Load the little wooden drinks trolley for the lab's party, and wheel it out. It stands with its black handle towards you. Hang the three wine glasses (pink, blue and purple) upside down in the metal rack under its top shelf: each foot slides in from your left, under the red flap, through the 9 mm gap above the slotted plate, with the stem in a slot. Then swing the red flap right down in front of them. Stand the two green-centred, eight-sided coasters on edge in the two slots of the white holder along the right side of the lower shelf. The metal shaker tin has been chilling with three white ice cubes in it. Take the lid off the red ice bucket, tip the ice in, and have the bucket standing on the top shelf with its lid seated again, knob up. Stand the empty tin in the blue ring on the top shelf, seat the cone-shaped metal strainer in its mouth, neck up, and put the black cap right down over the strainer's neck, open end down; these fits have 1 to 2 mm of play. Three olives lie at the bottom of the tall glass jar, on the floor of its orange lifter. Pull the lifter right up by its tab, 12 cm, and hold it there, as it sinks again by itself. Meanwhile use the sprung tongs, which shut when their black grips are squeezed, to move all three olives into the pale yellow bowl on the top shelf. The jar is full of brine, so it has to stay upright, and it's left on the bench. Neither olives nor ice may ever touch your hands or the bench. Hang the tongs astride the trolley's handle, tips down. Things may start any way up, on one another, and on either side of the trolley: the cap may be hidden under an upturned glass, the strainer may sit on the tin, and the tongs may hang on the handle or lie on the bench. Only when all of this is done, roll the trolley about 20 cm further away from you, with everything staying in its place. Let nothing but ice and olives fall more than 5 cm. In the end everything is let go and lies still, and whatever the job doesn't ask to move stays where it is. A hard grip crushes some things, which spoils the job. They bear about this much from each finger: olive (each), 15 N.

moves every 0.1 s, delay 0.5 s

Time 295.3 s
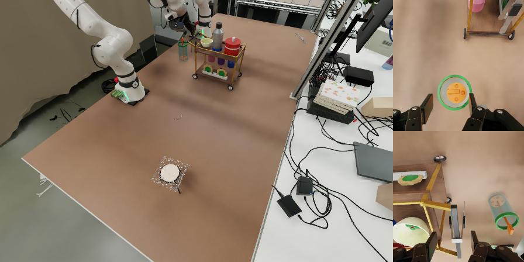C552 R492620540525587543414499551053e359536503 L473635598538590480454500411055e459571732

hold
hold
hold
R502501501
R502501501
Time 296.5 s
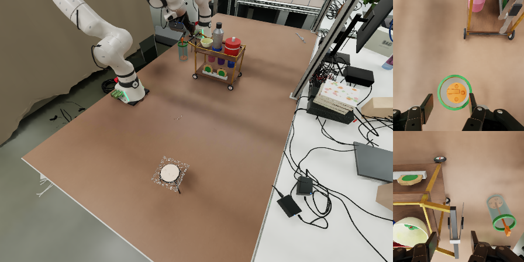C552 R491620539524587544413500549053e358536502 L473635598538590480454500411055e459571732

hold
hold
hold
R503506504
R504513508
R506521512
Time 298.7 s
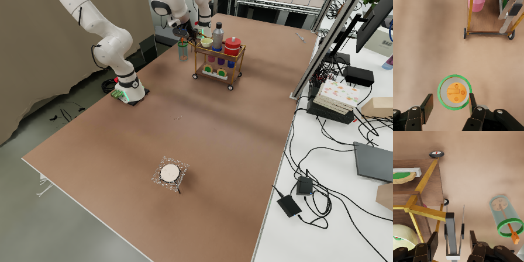C552 R494630545524587544413500549039e369531501 L473635598538591480454500411055e459571732

R499499500500500500490
R499499500500500500490
hold
hold
hold
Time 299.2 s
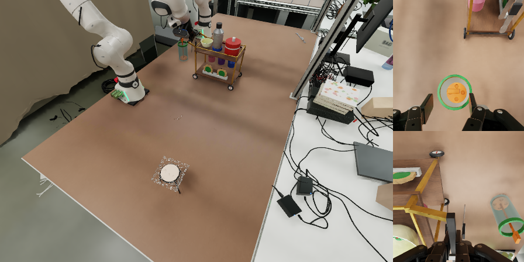C552 R495630545525586544413500549011e369531501 L473635598538591480454500411055e459571732

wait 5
R503499498
R506499496
R512499493
R517499490
R524499487
R529499484
R532500482
R534500481
R535499482
R535500482
R536500482
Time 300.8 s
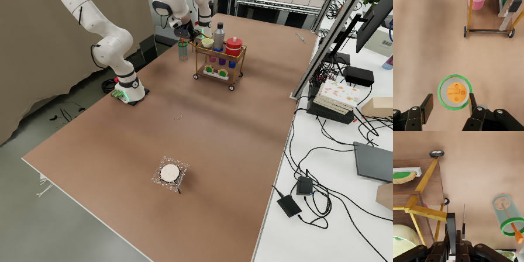C552 R497630543525586544413500549011e372530501 L473635598538591480454500411055e459571732

R536500482
R536500482
R537500483
R537500483
R537500483
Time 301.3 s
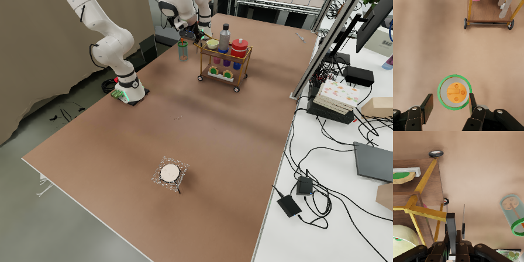C552 R506630538524586545413499549011e381528500 L473635598538591480454500411055e459571732

R537500483
R537500483
R537500483
R538500483
R538500483
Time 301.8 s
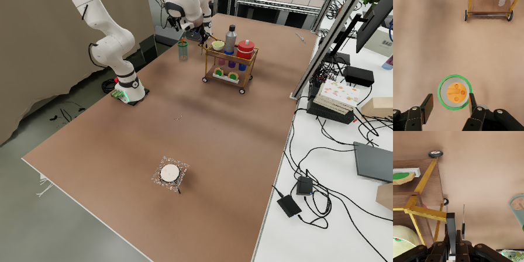C552 R514630533523586544413498549011e391526496 L473635598538591480454500411055e459571732

R537500483
R536500484
R534500485
R532500487
R530500488
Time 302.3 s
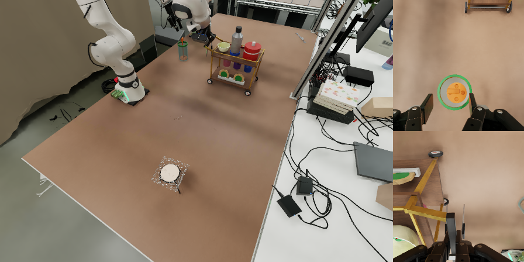C552 R523630528523586545412499548011e400526491 L473635598538591480454500411055e459571732

R527500490
R525500491
R522500492
R519500494
R516500495
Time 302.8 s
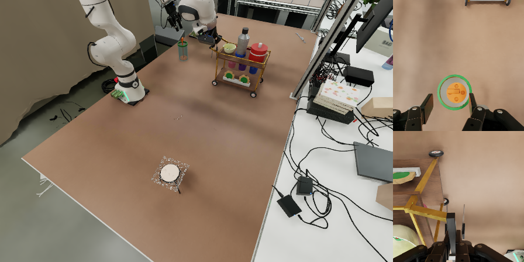C552 R531630523523586545412499548011e407526486 L473635598538591480454500411055e459571732

R513500497
R512500497
R511500498
R510500498
R508500499
